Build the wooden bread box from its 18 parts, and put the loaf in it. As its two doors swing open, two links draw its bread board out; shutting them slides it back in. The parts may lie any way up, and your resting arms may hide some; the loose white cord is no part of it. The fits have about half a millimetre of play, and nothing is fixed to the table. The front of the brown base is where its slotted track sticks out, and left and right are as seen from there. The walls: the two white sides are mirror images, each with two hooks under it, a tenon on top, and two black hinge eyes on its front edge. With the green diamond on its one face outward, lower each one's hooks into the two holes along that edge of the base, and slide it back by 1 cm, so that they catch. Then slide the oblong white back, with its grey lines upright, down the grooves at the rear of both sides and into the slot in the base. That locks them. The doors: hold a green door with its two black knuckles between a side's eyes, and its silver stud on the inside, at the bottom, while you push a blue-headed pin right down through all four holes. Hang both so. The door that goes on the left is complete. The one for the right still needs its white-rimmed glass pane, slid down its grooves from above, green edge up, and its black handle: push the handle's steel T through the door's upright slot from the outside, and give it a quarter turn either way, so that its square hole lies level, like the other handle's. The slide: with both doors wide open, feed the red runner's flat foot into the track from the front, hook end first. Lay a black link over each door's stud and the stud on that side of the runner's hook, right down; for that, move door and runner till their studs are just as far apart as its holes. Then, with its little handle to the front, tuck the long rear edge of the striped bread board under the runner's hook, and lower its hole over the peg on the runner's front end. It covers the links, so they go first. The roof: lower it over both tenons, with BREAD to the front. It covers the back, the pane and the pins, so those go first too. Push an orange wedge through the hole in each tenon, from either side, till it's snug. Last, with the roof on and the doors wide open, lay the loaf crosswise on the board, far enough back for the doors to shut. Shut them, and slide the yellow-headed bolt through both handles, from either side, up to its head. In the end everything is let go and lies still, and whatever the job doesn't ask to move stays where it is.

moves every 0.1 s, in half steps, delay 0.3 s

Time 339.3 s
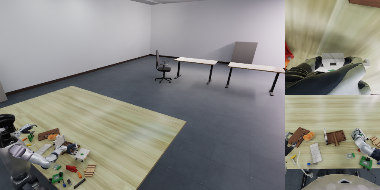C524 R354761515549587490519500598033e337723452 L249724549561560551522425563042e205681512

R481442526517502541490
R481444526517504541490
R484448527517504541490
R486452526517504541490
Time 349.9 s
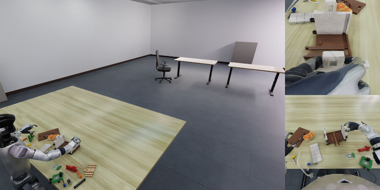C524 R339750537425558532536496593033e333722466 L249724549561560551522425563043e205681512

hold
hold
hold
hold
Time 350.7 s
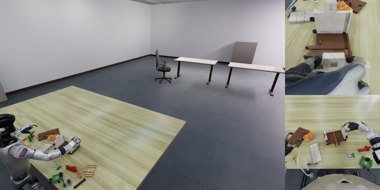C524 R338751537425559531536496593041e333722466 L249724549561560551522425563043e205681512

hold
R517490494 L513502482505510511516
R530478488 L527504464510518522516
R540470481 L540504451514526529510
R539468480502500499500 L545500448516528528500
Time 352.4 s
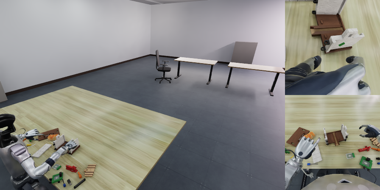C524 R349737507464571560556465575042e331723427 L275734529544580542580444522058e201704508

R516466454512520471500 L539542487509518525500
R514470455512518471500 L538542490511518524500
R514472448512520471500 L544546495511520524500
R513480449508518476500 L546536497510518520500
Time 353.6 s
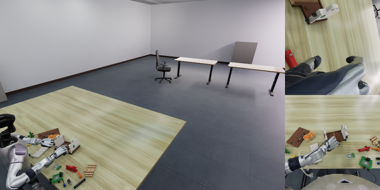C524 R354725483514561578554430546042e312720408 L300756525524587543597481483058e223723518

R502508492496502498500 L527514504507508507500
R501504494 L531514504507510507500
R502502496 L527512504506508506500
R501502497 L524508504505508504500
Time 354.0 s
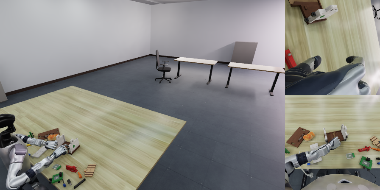C524 R354725483515561578553429546042e312720408 L305763526519587545597491476058e231725520

L521504503504506502500
L521502503504506502500
L521500503506506501500
L521500503506506501500
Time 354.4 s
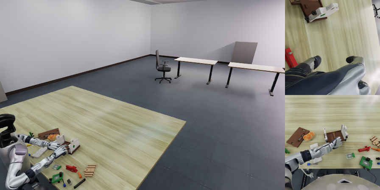C524 R354725482516562577553429546042e312720407 L309766526516588546596497472058e236726520

L518498503504506500500
L515494502
L511488502
L512486500
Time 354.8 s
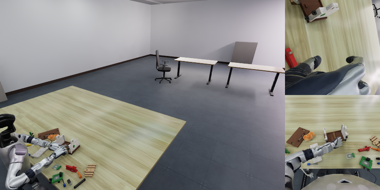C524 R354725482516562577553429546042e312720407 L311769527515587546595500470058e239726520

L512486500
L512486500
L509488499
L507490500
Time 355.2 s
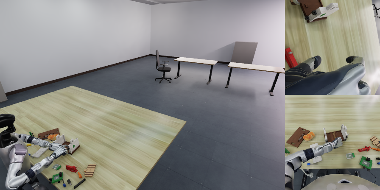C524 R354725482516562577553429546042e312720407 L311769527514587546595501469058e239726520

L504492500
L503496501
hold
hold
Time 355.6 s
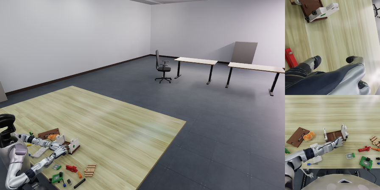C524 R354725482516562577553429546042e312720407 L312768527516587547595499468058e240726521

hold
L500514504
L503524508
L502530511
L499530510
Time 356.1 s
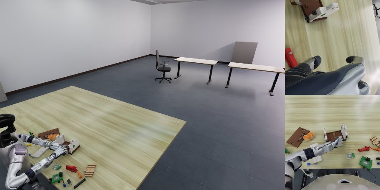C524 R354725482516562577553429546042e312720407 L312768527517587547595499468058e240726520

L498524508
L495522508
L494522506
L496522505
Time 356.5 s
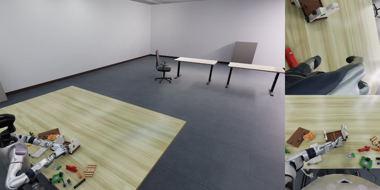C524 R354725482516562577553429546042e312720407 L313771528517586547595498468058e242727520

L498524504
L497518502
L494512502
L494508502
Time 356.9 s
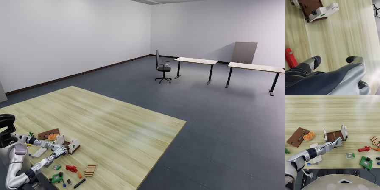C524 R354725482516562577553429546042e312720407 L314774529517586547595498468058e243727519

L496508500
L496508500
L494506499
L496504498
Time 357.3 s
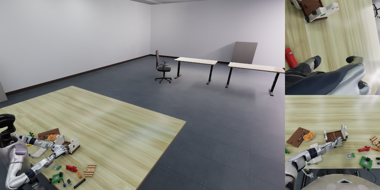C524 R354725482516562577553429546042e312720407 L314775530517586547595499468058e243728519

hold
hold
L500502500500498500484
L500502500500498500484
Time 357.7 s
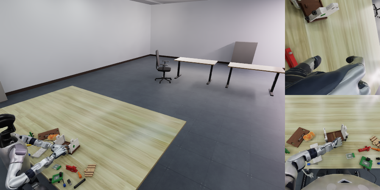C524 R354725482516562577553429546042e312720407 L313775529517587547595499468058e243728518

L500502500500500500460
L500502500500500500460
L502500499500500500462
L502500499500500500462
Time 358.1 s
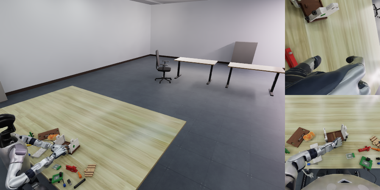C524 R354725482516562577553429546042e312720407 L313776529516587547595499469041e243728518

L500500500500500500462
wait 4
L498500497
L496500493
L494500487
L491500482
L492500479
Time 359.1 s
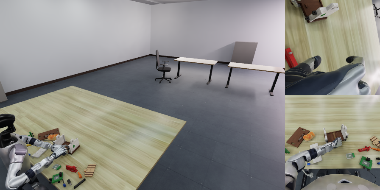C524 R354725482516562577553429546042e312720407 L313776529516587547595499469041e243728518

L494500483
L494500483
L494500480
L496500483
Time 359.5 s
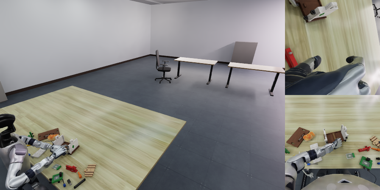C524 R354725482516562577553429546042e312720407 L312776528516586548595499470041e241728518

L499500487e499494506
L499500491e502494506
L499500491
L501500490
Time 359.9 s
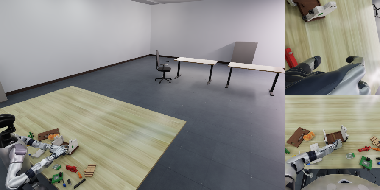C524 R354725482516562577553429546042e312720407 L311776527516586549595499470041e241729518

L501500490
L500500493
L500500493
L501500494
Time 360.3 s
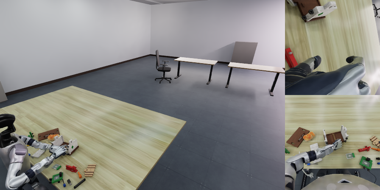C524 R354725482516562577553429546042e312720407 L311776526516586549595500470041e241728518

L502500496
hold
hold
L501500497500502500515
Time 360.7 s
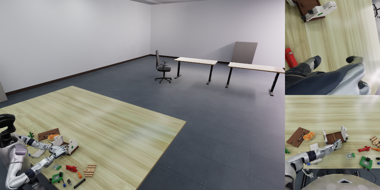C524 R354725482516562577553429546042e312720407 L310776526516586549595500470041e241728518

L502500499500502500515
L502500499500502500514
L499498506
L498500508
L497500507
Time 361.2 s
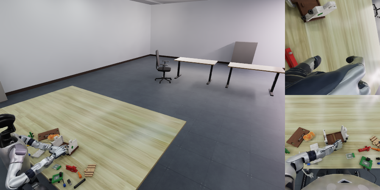C524 R354725482516562577553429546042e312720407 L311776525516586548595500467047e241728518

L499500506
L499500506
L499498506
L499500503
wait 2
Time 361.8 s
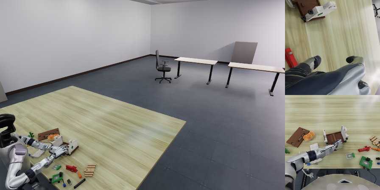C524 R354725482516562577553429546042e312720407 L311776525517586548595500468049e241728518

hold
L498482497
L496464490
L494448483
L493444478
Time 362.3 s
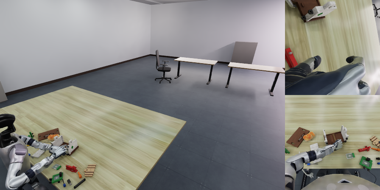C524 R354725482516562577553429546042e312720407 L311776525516586548595500468049e240728518

L470452491496498498540
L446460501495494496540
L456476505496494498521
L457478504495494496500
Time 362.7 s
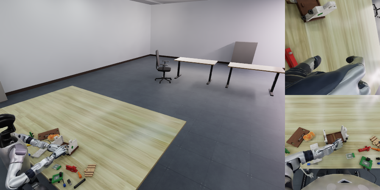C524 R354725482516562577553429546042e312720407 L309768524515586548595500469058e237726520

L447480510495494496500
L425480517496492498500
L455480507497496495500
L456486505
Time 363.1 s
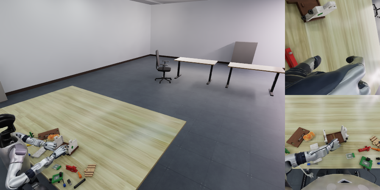C524 R354725482516562577553429546042e312720407 L299764526514587547597499474087e228722521

L444492509500498496500
L422496519502494499500
L453494509
L454498510
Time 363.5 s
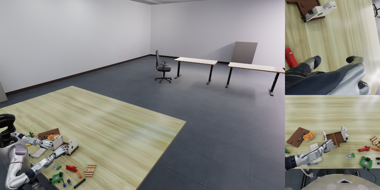C524 R354725482516562577553429546042e312720407 L287763529512588547598498478087e218716520

L444506512502502499500
L426512519
L448508515
L458508513503500501500
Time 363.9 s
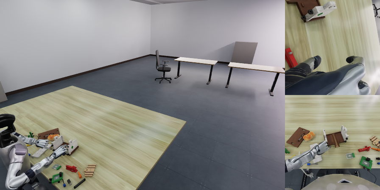C524 R354725482516562577553429546042e312720407 L278762531512587547598497480087e211712518

L460512511
L457514511503500505500
L460514509
L465512505
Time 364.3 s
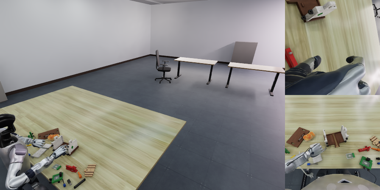C524 R354725482516562577553429546042e312720407 L270764533513587548598497480087e207707516

L470512505
L473510503
L473512503
L473512503
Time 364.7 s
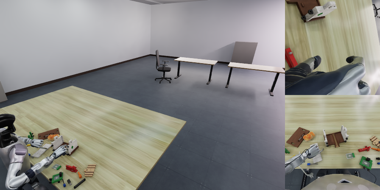C524 R354725482516562577553429546042e312720407 L264765535512587549598497480087e206705514

L473512503502500506500
L478508502500500507500
L483508499
L487506499
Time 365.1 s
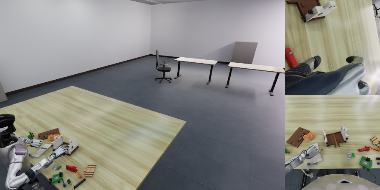C524 R354725482516562577553429546042e312720407 L262766536512586549598497480087e205704514

L489506498
L491506496
L489506498
L492506498
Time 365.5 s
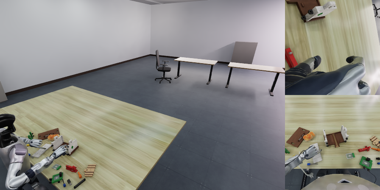C524 R354725482516562577553429546042e312720407 L261766536512586549598498480087e205704514

L494504499
L496504498
hold
hold
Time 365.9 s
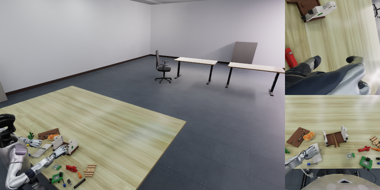C524 R354725482516562577553429546042e312720407 L260766536510587549598500480087e205704514

hold
hold
L502512506
L501522509
